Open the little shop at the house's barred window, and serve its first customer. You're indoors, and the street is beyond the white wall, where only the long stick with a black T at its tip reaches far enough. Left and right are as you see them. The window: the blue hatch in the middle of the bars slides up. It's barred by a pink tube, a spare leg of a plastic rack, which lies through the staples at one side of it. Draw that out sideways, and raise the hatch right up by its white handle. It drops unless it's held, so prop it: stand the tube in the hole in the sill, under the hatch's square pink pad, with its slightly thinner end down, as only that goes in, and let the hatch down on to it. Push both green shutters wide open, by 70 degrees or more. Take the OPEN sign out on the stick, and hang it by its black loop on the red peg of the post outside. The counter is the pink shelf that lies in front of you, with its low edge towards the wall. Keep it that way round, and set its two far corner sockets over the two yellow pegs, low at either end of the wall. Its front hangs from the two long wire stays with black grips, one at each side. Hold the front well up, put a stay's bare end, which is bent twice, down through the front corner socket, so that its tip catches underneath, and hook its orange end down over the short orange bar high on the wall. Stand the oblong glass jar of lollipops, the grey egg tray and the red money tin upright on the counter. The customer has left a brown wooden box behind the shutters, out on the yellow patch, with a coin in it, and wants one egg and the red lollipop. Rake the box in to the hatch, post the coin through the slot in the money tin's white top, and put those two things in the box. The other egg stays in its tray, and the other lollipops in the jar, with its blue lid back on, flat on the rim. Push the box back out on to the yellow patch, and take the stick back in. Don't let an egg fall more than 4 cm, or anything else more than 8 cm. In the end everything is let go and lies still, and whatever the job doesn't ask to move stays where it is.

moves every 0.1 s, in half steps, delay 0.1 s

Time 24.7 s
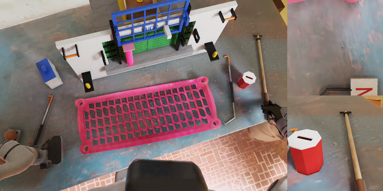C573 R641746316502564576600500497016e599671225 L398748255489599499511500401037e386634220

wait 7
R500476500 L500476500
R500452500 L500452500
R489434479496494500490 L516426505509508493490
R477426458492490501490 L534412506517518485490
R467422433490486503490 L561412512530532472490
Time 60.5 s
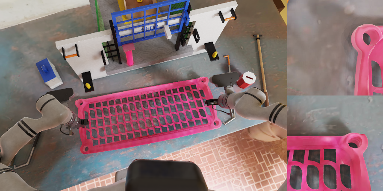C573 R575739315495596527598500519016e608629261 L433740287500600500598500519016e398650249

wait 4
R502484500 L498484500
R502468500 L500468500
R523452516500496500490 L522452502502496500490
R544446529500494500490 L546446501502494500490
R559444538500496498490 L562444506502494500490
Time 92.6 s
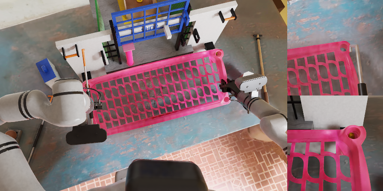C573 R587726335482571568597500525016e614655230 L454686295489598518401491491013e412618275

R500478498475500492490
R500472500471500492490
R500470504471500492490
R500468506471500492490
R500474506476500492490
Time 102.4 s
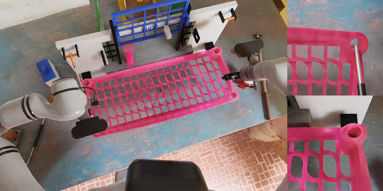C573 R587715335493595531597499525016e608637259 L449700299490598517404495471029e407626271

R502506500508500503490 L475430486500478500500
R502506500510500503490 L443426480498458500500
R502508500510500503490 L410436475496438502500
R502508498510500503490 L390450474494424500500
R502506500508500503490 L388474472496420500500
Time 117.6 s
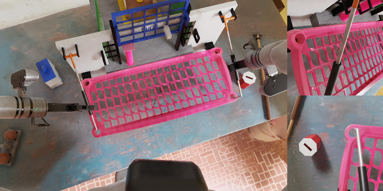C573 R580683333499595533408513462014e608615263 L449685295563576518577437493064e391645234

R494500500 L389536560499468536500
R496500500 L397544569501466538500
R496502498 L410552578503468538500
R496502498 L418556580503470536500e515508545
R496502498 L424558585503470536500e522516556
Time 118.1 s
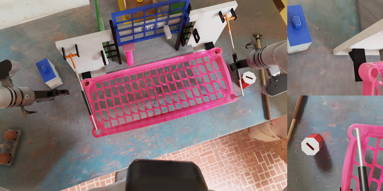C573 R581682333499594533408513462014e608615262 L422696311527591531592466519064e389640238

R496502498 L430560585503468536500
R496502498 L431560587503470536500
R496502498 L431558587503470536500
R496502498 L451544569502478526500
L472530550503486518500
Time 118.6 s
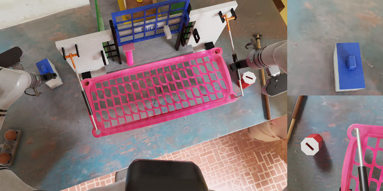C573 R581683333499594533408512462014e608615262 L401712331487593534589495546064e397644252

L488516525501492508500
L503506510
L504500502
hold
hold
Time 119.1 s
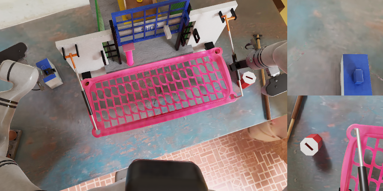C573 R580683333499594533408512462014e608615262 L398714336480592534586500550064e401645257

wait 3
R500508502
R498514504502502500490
R500524506
R503530508
R503534508
R503534508
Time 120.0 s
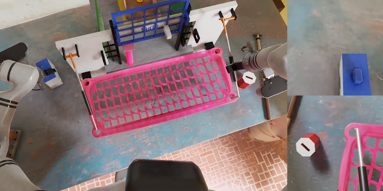C573 R579688334498594533408512463014e608618262 L399714336481592534587500550064e401645257

R505534508
R506534506
R506534506
R505534508
R505526508
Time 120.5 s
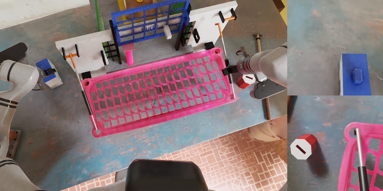C573 R579697335498594533408511463014e608622263 L399714336481592534587500550064e401645257

R504518506
R506508504
R506502502
R508498505
R506498504
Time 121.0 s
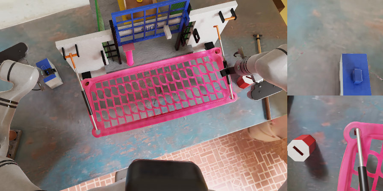C573 R579700335498594533408511463014e607624263 L399714336481592534587500550064e401645257

R506498504
R506498502
R506498502
R506498504
R506498504
R508498505
R506498504
R506498504
R506498504
R506498504
R506498504
R504498502
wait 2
R500490506506500502490
R497484510512500505490
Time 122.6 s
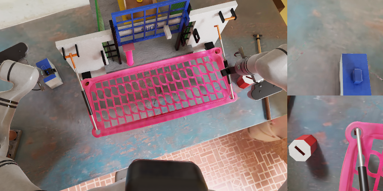C573 R579700336498594534408512463014e607624263 L399714336481592534587500550064e401645257

R509476509508504507490
R520470505499508508490
R520476507496516506490
R515484509496522502490
R511488509498522500490
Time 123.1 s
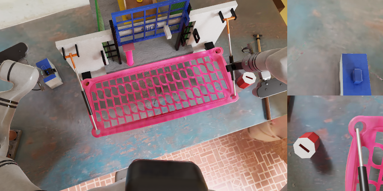C573 R582695338497593536405509471013e608623262 L399714336481592534587500550064e401645257

R513490509498522498490
R505502516490514495490
R496514524482504495490
R491520515492500499490
R488524499502500502490
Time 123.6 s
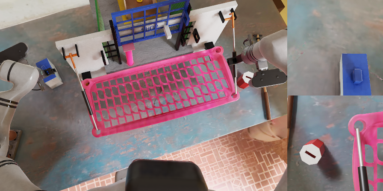C573 R585695342505595530402510483013e601621268 L399714336481592534587500550064e401645257

R498518494
R500506500
hold
hold
R500500500502500500518 L493508512
R500500500502500500518 L488516521
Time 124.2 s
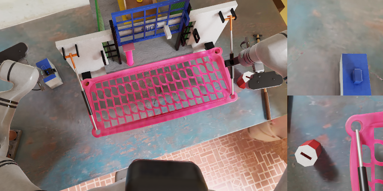C573 R584698341504595530402509483014e602623268 L399715336481592534587500550064e401645258

R502500500500500500515 L486522533
L483526541
L485520535500502502500
L492514525
L497512516
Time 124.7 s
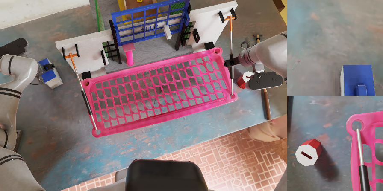C573 R584698341504595531402510483030e602623268 L395720343480592534587500550064e406645263

L497516510
L495522510
L493524510
L493530512
L493534516
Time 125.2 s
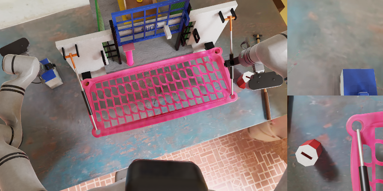C573 R584698341504595531402510483030e602623268 L394725346481592534587500549064e409646265

L495530512
L497520510
L498510506
L500502504
hold
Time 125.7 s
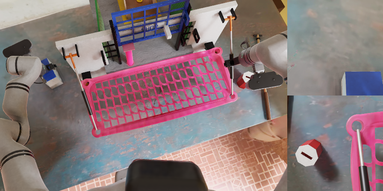C573 R584698341504595531402510483030e602623268 L392730348480592534587500549064e412647268

hold
hold
L500500500500500500460
L500500500500500500460
L500500500500500500460
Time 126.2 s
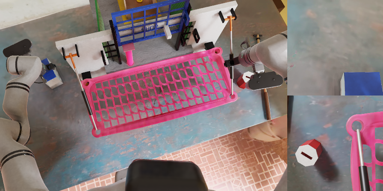C573 R584698341504595531402510483030e602623268 L392730348480592534587500549056e413647268

L500500500500500500460
L500500500500500500460
hold
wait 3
R499472492500500500535 L500474500
R497446484500500500535 L500448500
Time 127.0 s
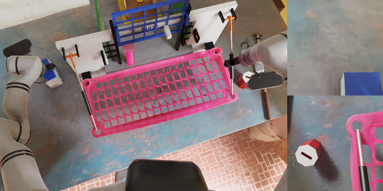C573 R584698341504595531402510483030e602623268 L392730348480592534587500549056e413647268

R531458460499474486523 L501412490502508500490
R565486437496448474506 L506394474502516502490
R596522421492436465500 L515386453502526502490
R602540423493432461500 L520386441502532502490
R604550421491430459500 L523388435502534502490
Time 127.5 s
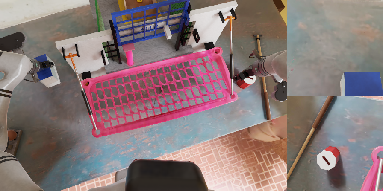C573 R595694328509595530420525446064e612618257 L399708341487592537594499535056e401640260

R606548423491430459500 L523386435502534502490
R599546431493430459500 L527386436502536502490
R593546437493428461500 L527386438502536502490
R578546450491426463500 L533388438500536502490
R567544461491428463500 L537388438502538502490
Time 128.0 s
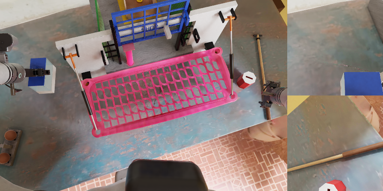C573 R617706311520592534484537408064e622616239 L409680325501592539600499502056e390627249

R543540483490426465500 L551394438502546502490
R528540498488424467500e505516484 L557400438502548502490
R500536532486424473500e497526518 L576412441502556502490
R476536550484424475500 L590422446504564502490
R446530578483422479500 L609452456502570500490
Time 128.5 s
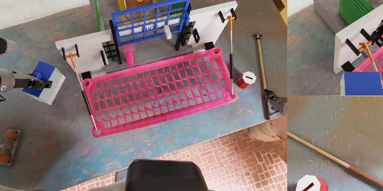C573 R624716311522590538557520420064e623619236 L425657308517592535590499457056e389615247

R435530588482422479500 L621474467502572500490
R442522576487442485500 L628506477502574500490e532500558
R454516555491460491500 L629526487502572498490e541514565
R480510523494480496500 L623548497500566498490
R490504505 L620562503500564498490
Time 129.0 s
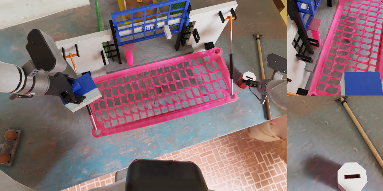C573 R613722328515592537592501460064e616625252 L455657301534592518546500411056e396615259

L587588512500550498490
L563606519502536496490
L522622524500516498490
L500624528
L488598525
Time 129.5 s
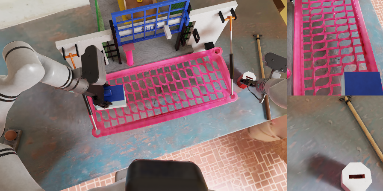C573 R612722328515592537592501461064e616625252 L470683305539592506513501401056e405631268

L493570518e507550486
L499532512e506530494
L500510504
L502496504
L500496504
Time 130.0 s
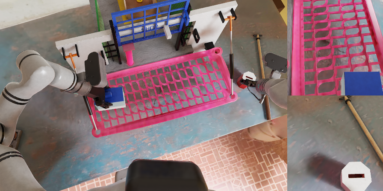C573 R612722328515592536592501461064e616625252 L469695307539592505514499401056e406640266

L500496504
L500496504
L500496504
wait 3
L500512500498500502490
L500526500496500502490
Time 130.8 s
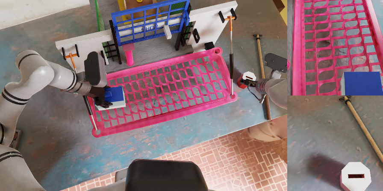C573 R612722328515592536592501461064e616625252 L468695308539592506514500401056e406640266

L502534498494500502490
L502534498
L502524498
L502514498
L502506498
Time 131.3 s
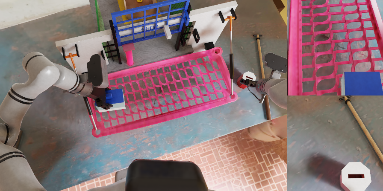C573 R612722328515592537592501461064e616625252 L468701308538593503514497401056e407642266

L502504498
L502504498
L502504498
L502504498
L502504498
L502504498
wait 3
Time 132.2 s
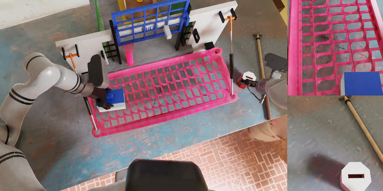C573 R612722328515592536592501461064e616625253 L469702308538592503514498401056e407643266

hold
R505508512 L500502498498500500514
R508516523 L500500498498500500509
R506524532 L498500498498500500508
R505528538
R502524532
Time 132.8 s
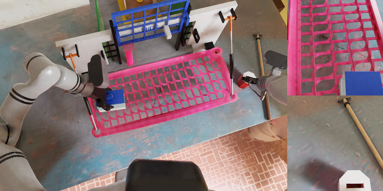C573 R616725333516592537592499461064e613628255 L469702307538592502515496401063e407643266

R494518524
R493516516
R493516512
R493520512
R495524514
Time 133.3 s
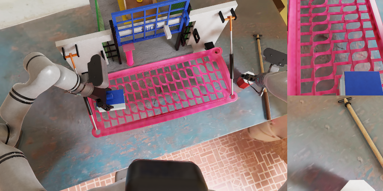C573 R617730337516592536592499461064e609633259 L469702307538592502514496401064e407643266

R497532514
R500500500500500500500
R500500500500500500500
R508502503
R496494502
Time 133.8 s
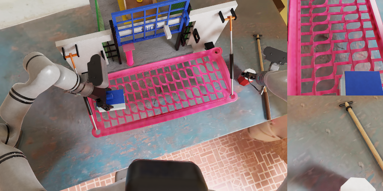C573 R619730340516591538592499462065e608634260 L468702307538592502515496401064e407643266

R494494502e502496500
hold
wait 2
R496496500
R494492498
R492492503498506502500
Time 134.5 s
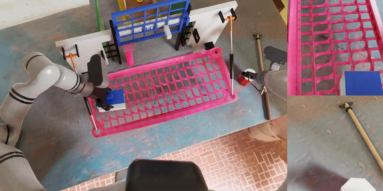C573 R618729340516591538592500462065e608634260 L468702307538592502515496401064e407643266

R491496507498512502500
R487498511498512502500
R487500507498506502500
R494500504
R496502502
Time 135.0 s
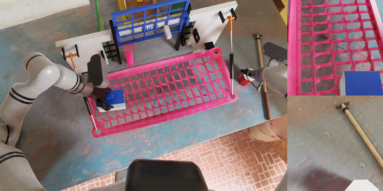C573 R617728341518592536589500455065e606633262 L468702307538592502515496401064e407643266

R496500502
R496500502
R496500502
R496500502
R496500502
R496500502
R496500502
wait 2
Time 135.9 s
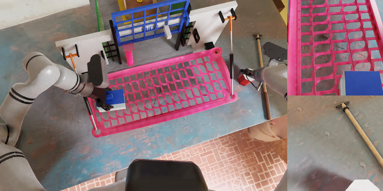C573 R616728341517592535589501455065e606633263 L468702307538592502515496401064e407643266

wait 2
R500504500
R502506500
R504508500498502498500
R504508500
R502508502
R504510502
